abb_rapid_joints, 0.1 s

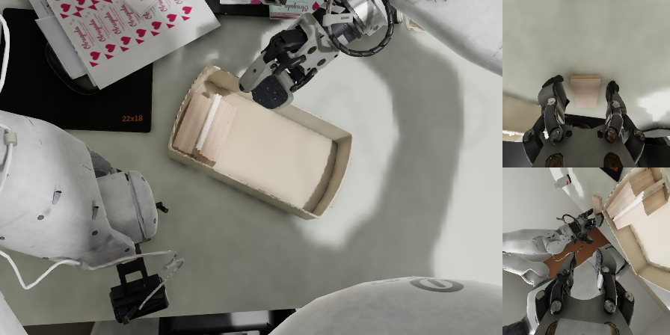R joints -13 -72 1 -56 51 11 78, 371 54 186, -50 73 -46, -5 -56 -83, 36. L joints -16 -58 68 -121 95 -27 -20, 212 236 15, 0 0 -100, -27 96 0, 71. Camera 146 206 876, 18 -20 -96, -5 -98 20
T_ROB_R: MoveAbsJ [-13.4,-72.4,0.8,-56.2,50.8,11.3,77.9], vmax, fine, tool0;
T_ROB_R: g_MoveTo 35.8;
T_ROB_L: MoveAbsJ [-15.7,-58.0,67.9,-120.6,95.0,-26.9,-19.6], vmax, fine, tool0;
T_ROB_L: g_MoveTo 71.5;

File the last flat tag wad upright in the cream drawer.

T_ROB_R: g_MoveTo 35.7;
T_ROB_L: MoveAbsJ [-15.2,-58.3,67.8,-119.8,95.1,-26.8,-19.3], vmax, fine, tool0;
T_ROB_L: g_MoveTo 32.2;
